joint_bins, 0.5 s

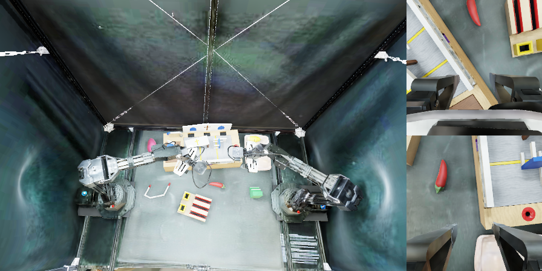R joints -39 -17 31 14 58 -44, 169 -190 174, 5 36 -93, 100 -1 5, 43. L joints 21 4 6 -4 67 51, 145 75 173, 2 -23 -97, -87 48 -13, 46. Camera -198 29 1249, 43 -2 -90, 2 -100 3

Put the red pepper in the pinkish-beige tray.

171 154 101 101 147 200 195 155 108 152 117 132 189 215
